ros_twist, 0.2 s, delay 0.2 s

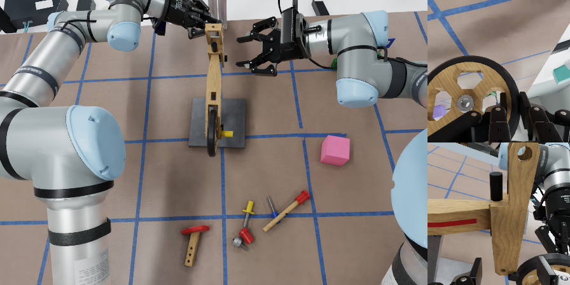R 691 -61 220, 22 89 -40, 93 -7 35, 60. L 860 1 153, 8 -83 -55, 97 -7 25, 18. Camera 179 -17 801, 41 4 -91, -2 -100 -6

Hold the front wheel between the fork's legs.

right_twist: {linear: {x: -0.014, y: -0.006, z: -0.021}, angular: {x: -0.04, y: 0.00, z: 0.01}}
right_gripper: {position: 0.060}
left_twist: {linear: {x: 0.000, y: 0.000, z: 0.000}, angular: {x: 0.00, y: 0.00, z: 0.00}}
left_gripper: {position: 0.000}
